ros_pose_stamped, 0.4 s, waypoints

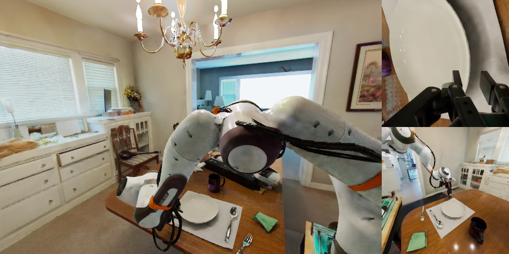R 597 48 57, -17 -68 -72, 15 70 -70, 28. Camera 147 516 627, 60 -77 -21, -79 -61 -1
pose: {position: {x: 0.5967, y: 0.0478, z: 0.0575}, orientation: {x: -0.102, y: -0.920, z: 0.374, w: 0.052}}
gripper: {position: 0.0284}

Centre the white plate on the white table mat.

pose: {position: {x: 0.5914, y: 0.0285, z: 0.0315}, orientation: {x: -0.105, y: -0.920, z: 0.374, w: 0.042}}
gripper: {position: 0.0280}
